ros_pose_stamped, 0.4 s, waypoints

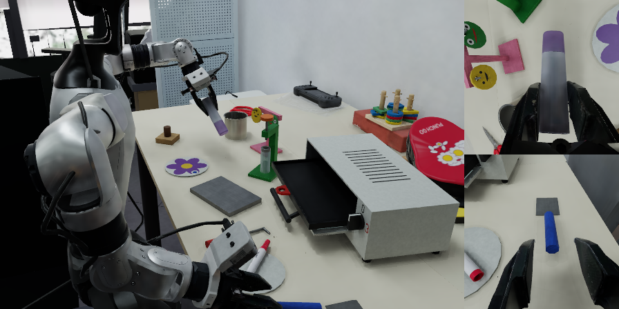R 189 -352 69, 90 -7 -43, -7 -100 1, 39. L 297 283 133, 34 -32 -89, -93 2 -36, 25. Camera -17 -776 510, 30 85 -42, 94 -33 0
right_pose: {position: {x: 0.1894, y: -0.3517, z: 0.0695}, orientation: {x: 0.846, y: -0.028, z: 0.533, w: 0.022}}
right_gripper: {position: 0.0392}
left_pose: {position: {x: 0.2974, y: 0.2833, z: 0.1334}, orientation: {x: -0.658, y: 0.714, z: -0.239, w: 0.016}}
left_gripper: {position: 0.0248}

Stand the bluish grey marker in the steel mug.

right_pose: {position: {x: 0.1895, y: -0.3518, z: 0.0695}, orientation: {x: 0.846, y: -0.028, z: 0.533, w: 0.023}}
right_gripper: {position: 0.0401}
left_pose: {position: {x: 0.3407, y: 0.3191, z: 0.1613}, orientation: {x: -0.582, y: 0.791, z: -0.090, w: 0.164}}
left_gripper: {position: 0.0187}
